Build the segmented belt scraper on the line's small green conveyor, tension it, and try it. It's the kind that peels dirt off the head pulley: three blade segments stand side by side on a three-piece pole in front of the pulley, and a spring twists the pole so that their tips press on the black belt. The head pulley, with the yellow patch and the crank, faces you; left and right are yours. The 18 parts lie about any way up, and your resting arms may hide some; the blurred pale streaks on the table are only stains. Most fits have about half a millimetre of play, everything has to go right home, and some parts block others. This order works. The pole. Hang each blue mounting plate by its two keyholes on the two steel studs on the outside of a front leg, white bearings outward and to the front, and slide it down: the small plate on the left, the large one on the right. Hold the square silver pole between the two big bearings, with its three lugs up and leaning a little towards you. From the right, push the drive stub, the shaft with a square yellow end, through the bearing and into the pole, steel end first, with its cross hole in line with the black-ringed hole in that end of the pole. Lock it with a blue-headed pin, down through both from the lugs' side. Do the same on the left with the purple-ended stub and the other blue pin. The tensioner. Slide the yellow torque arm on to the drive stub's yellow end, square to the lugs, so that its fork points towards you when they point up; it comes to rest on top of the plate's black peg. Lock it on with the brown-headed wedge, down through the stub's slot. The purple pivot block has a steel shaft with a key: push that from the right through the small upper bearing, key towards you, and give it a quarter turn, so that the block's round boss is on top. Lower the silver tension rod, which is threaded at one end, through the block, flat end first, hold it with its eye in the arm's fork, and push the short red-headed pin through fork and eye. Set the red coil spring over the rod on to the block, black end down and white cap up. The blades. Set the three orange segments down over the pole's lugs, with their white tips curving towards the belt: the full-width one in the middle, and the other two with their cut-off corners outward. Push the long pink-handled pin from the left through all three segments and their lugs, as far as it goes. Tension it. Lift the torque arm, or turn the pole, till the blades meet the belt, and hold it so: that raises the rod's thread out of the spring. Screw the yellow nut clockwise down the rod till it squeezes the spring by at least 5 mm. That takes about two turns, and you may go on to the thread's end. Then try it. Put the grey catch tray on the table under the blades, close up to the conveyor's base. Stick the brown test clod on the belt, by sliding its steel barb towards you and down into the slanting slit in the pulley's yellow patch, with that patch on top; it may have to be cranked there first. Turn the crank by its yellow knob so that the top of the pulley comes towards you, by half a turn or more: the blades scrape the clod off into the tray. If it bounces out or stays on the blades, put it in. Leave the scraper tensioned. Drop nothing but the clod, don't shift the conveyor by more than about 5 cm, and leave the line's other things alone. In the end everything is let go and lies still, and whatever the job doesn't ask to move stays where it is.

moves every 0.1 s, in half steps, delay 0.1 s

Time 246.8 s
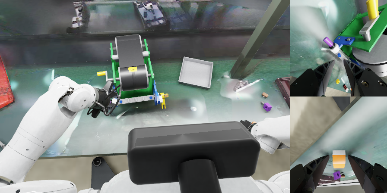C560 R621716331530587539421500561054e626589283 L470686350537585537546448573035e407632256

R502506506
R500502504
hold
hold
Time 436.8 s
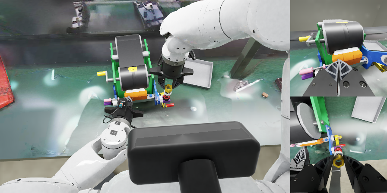C560 R522664352498600497600501498027e554545308 L483687356511542590599500488000e420645240

hold
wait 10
R500506498
R500510498
R500512498
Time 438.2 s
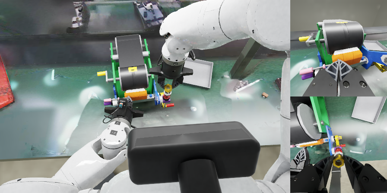C560 R522665352498600498600502498027e554545308 L483687356511542590599500488000e420645240

R500512498
R500512500
R500512498
R500512494
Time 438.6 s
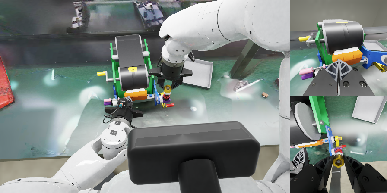C560 R521667352498600498600502498027e554546309 L483686356511542590599500488000e420645240

R500504498
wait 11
R500504500
R500508500
R500506498
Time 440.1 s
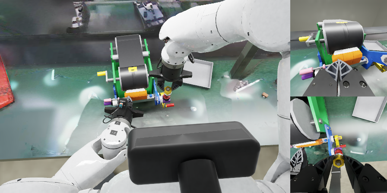C560 R521668352498600497600502498027e553547309 L483686356511542590599500488000e420645240

R500506498
R500504496
R500504496
R502504496
R502504496
R500504496
R500504496
R500504496
R500504496
R500504496
R500504496
R500504496
R500506496500546498490
R500506496498592498490
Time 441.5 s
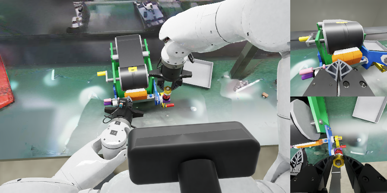C560 R521668352498600498600502491027e553547309 L483686356511542590599500488000e420645240

R504506494496608496490
R502506494496608498490
R502506494498608498490
R500504494498608498490
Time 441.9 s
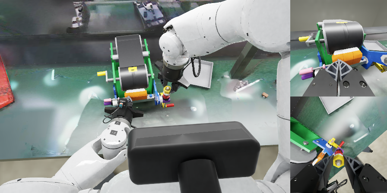C560 R521669352498600498564500423027e553547309 L483686356511542590599500488000e420645240

R501504492496608498490
R498504494496608498490
R498506494498606498490
R496506494498606500490
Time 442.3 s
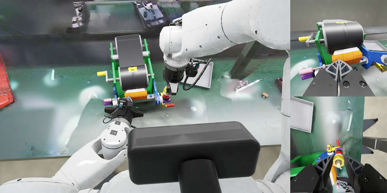C560 R521669352499600498488498401027e557547309 L483686356511542590599500488000e420645240

R498504494498608500490
R498504494496606498490
R498504494496612498490
R502504496496620496490e437484481
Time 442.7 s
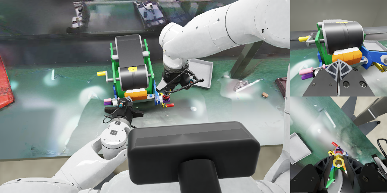C560 R520669352498600498425497434027e558547310 L483686356511542590599500488000e420645240

R502504498498630496490e431484479
R504504498498640494490e439490481
R504504496496648494490e457496489
R504504496496654494490e478502496
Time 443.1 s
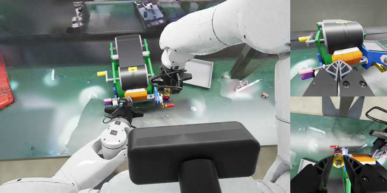C560 R520669352498600498400498497027e550546307 L483686356511542590599500488000e420645240

R504504496494658494490
R502504494494654496490 L498498502
R501504492494644498490 L496498502
R498502494496628498490 L496498502
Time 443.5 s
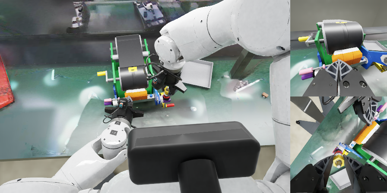C560 R521670353499600498441501581027e549546308 L483686356511542590599500488000e420645240

R498504496496612498490e541516519 L496498502
R498504498498608500490e550520522 L496498502
R498504498498608502490
R498504496498606500490
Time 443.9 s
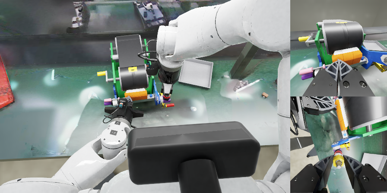C560 R521670353499600498524502597027e555549310 L483686356511542590599500488000e420645240

R498504498498560500490
R498504496498516500490
R498504498
hold
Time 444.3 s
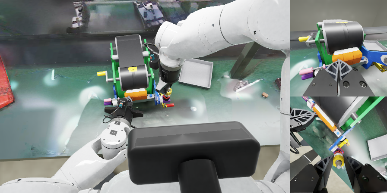C560 R521670352498600497557503582027e558550311 L483686356511542590599500488000e420645240

hold
R500502498
R500502498
R500502498
R498504498
R498504498
R500502496
R500502496
R498502496
R498502498
R500502498500500500518
R500502498500500500518
R498502498500500500515
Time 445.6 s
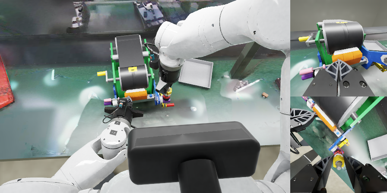C560 R521670353499600498557503582035e558550311 L483686356511542590599500488000e420645240

R498502496
R498502496
R498502496
R498502496
R498502496500454502500
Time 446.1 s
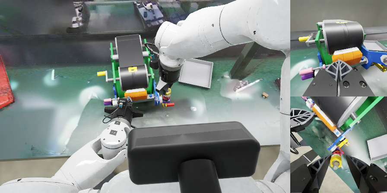C560 R522670353499600498557502582043e558550311 L483686356511542590599500488000e420645240

R498502496500408502500
R496500494500390504500
R498498498502390502500
R504496500502392500500
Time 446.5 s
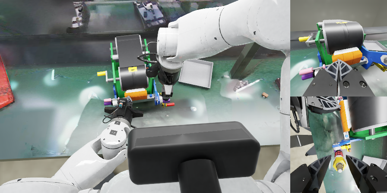C560 R521671352498600497497503600043e558550311 L483686356511542590599500488000e420645240

R504496500502394500500e508498499
R504496502502394502500e516500501
R496498500500394506500
R500498500502394502500
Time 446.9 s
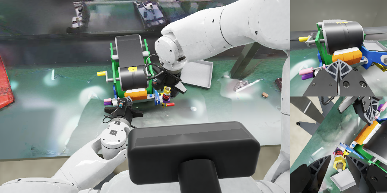C560 R521671352498600497425501566043e558549311 L483686356511542590599500488000e420645240

R502496502504396502500
R500496502502394502500e516500501
R502496502502394502500e528508506
R496498502500396504500
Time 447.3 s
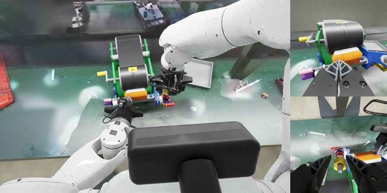C560 R521671352500600498400500491043e559549311 L483686356511542590599500488000e420645240

R496498500500396504500
R494498500500392506500
R494496500500386506500
R498496500502376504500
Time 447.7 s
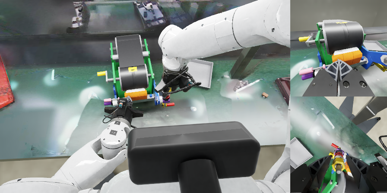C560 R521671351499600498429498430043e566552313 L483686356511542590599500488000e420645240

R502496500502364504500e486490495
R506496498502352502500e467480491
R518496495502344496500e459478491
R525496494501346492500e463482491
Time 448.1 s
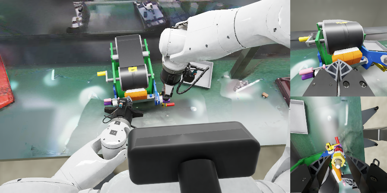C560 R518671352494600499494499400043e566553313 L483686356511542590599500488000e420645240

R522496496503356492500
R514496501502378496500
R506496502502392500500
R504496506504394502500
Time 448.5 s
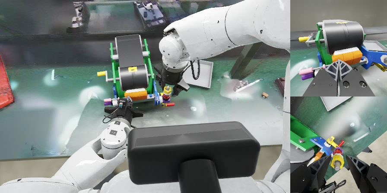C560 R521671351498600497580499440043e560551312 L483686356511542590599500488000e420645240

R502496506504394502500
R500496506502440502500
R498496504500488500500
R500498504
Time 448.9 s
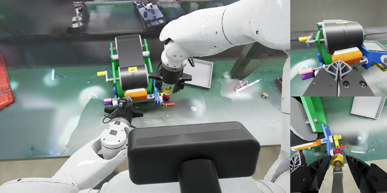C560 R522671351499600497600501492043e559551312 L483686356511542590599500488000e420645240

hold
hold
R500498504
R500498504
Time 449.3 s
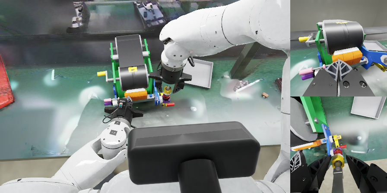C560 R522671351499600497600501492043e559551312 L483686356511542590599500488000e420645240

hold
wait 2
R498494500500496500500
R498490502498494502500
R498486504498492502500
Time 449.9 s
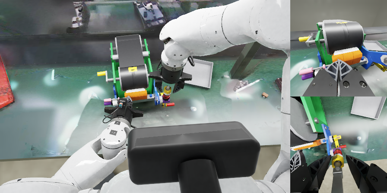C560 R522670351499600496600501493043e559551312 L483686356511542590599500488000e420645240

R495486508500492502500
R496490506
R496494504
R496496502
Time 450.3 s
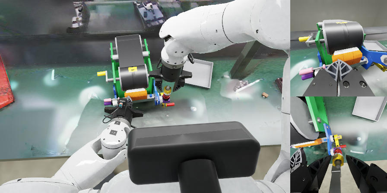C560 R522669352499600495600501497043e559551312 L483686356511542590599500488000e420645240

R498496502
R498496502
R498496502
R498496502
R498496502
R498498502
hold
R498500502500500500460
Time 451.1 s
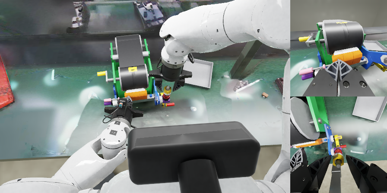C560 R521668352498600496600501497043e559550312 L483686356511542590599500488000e420645240

R498500502500500500460
R498500500500500500471
R500500498500500500474
R500500500500500500474
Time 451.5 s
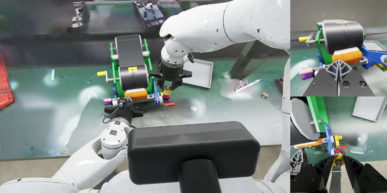C560 R521668352498600496600502497027e559550311 L483686356511542590599500488000e420645240

R498500500500500500474
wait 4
R500500500498546498490
R500502500498594496490
R506502502498606494490
R504502500498606494490
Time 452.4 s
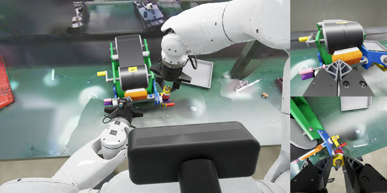C560 R521668352498600496589500455027e559550311 L483686356511542590599500488000e420645240

R504502500498606494490
R504502498498606496490
R502502498498606496490
R502502498498606496490
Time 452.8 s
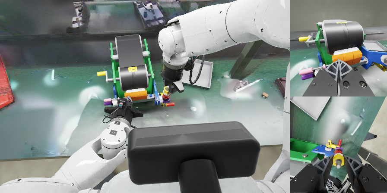C560 R521668352499600496529497404027e561550311 L483686356511542590599500488000e420645240

R500504498498606496490
R500504498496606496490
R500504496496604496490
R500504498498606496490e463480489
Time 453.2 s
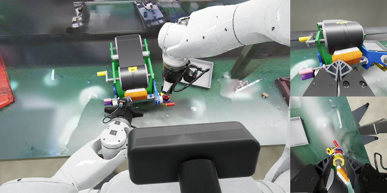C560 R520669352499600496452496412027e565551312 L483686356511542590599500488000e420645240

R502504496498614496490e431466479
R508502499499626492490e416464474
R512504501497640490490e418472476
R512504501497650488490e425480478
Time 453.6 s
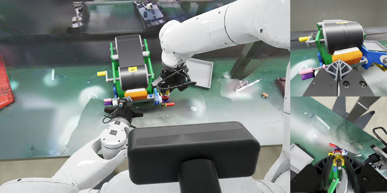C560 R519669352496600495411495455027e558548310 L483686356511542590599500488000e420645240

R510502499495660488490e439488483
R510502499495666488490e459496489
R510500497495670490490e478500496
R508500495493670489490e496506502
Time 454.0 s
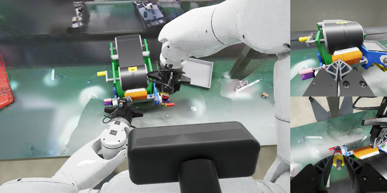C560 R519670353497600497404498529027e551547308 L483686356511542590599500488000e420645240

R508500495493662491490
R503500492492646493490
R500500496494624496490
R500502500498608496490
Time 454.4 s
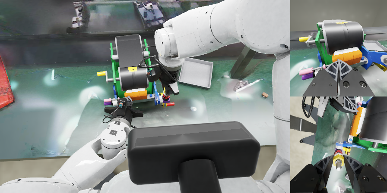C560 R521669352499600495479504598027e552548309 L483686356511542590599500488000e420645240

R500502500498606496490e547520518
R500502500498606496490e547522518
R498502500498560500490
R498502500500514500490
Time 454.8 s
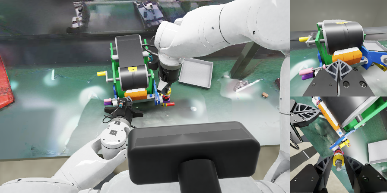C560 R521670352499600495550505587027e558551312 L483686356511542590599500488000e420645240

hold
hold
hold
R500502500500500500518
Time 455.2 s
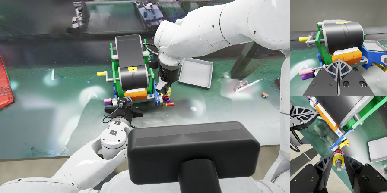C560 R521670352499600496553504585027e558551312 L483686356511542590599500488000e420645240

R500502500500500500518
R500500498500500500516
hold
hold
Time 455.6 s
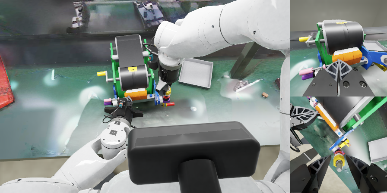C560 R521670352499600496553504585043e558551312 L483686356511542590599500488000e420645240

hold
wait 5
R502500502500460502500
R502500502500420504500
R498502496500408504500
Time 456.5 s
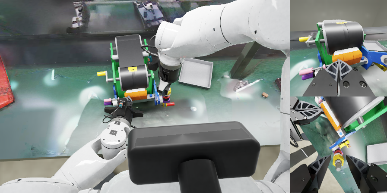C560 R521670353498600496534504594044e558551312 L483686356511542590599500488000e420645240

R500502496500408504500
R504502496500406502500
R508502499502408500500e506500500
R506502496502408500500e512502501
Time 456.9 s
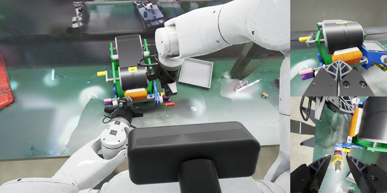C560 R520670353498600496465503594044e557550311 L483686356511542590599500488000e420645240

R498502494500408504500
R502502496500408504500
R504500500502408504500
R506500500502408502500
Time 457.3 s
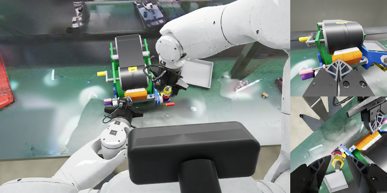C560 R520670352498600495413500549044e559550311 L483686356511542590599500488000e420645240

R506502498502408502500
R504502500502450500500e514506503
R504502500500490500500e512506505
hold
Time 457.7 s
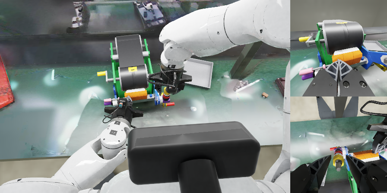C560 R520670352498600496400499503044e560550311 L483686356511542590599500488000e420645240

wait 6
R502498500
R502498500500502500500
hold
hold
hold
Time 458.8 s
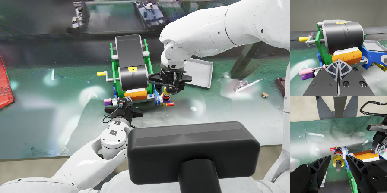C560 R520670352498600495400498504044e560550311 L483686356511542590599500488000e420645240

hold
R502498502500502500460
R500498502500502500460
R500500502500500500470
R500500502500500500474
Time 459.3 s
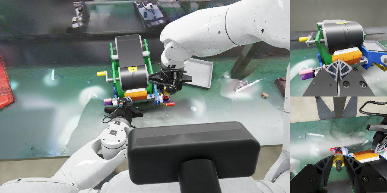C560 R520670352498600495400498505027e560550311 L483686356511542590599500488000e420645240

R500500502500500500474
R500500502500500500474
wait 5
R500500500500540498490
R500500500500580496490
R500500500498590494490
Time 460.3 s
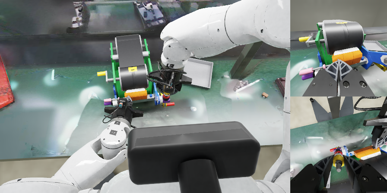C560 R520670352497600495403499526027e560550311 L483686356511542590599500488000e420645240

R500500500498590496490
R500500500498592496490
R498500500498592496490
R498500500498592496490
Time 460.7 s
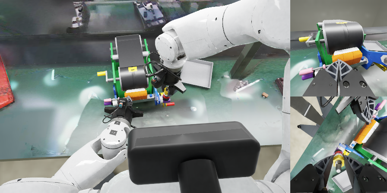C560 R521670352498600495442503582027e560551312 L483686356511542590599500488000e420645240

R498500502498590496490e533522513
R498500502498590496490e543528515
R496500502498592498490
R498500502500592498490
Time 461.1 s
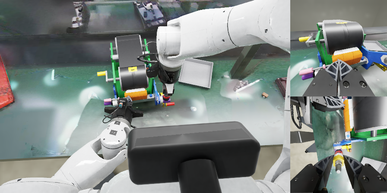C560 R521670352499600495508505600027e565555314 L483686356511542590599500488000e420645240

R498498502500592498490
R498498500500552500490e504502500
R498498500500514500490e490492497
hold
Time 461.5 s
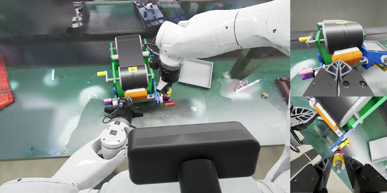C560 R521671352497600495554505584027e569558315 L483686356511542590599500488000e420645240

hold
R498498500500498500518
R498498500500498500518
R498498500500500500516
